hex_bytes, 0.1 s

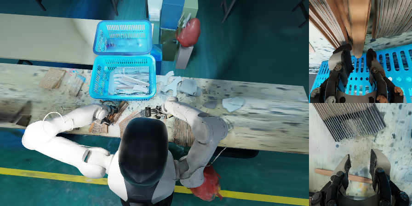R 1 982 277, -50 86 1, -5 -4 100, 37. L -312 1031 339, 21 90 37, -88 0 48, 26. Camera 1072, 1 94 35, 100 -1 0

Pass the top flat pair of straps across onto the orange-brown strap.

800800800800800800AF87FC8028247F18017E4C98
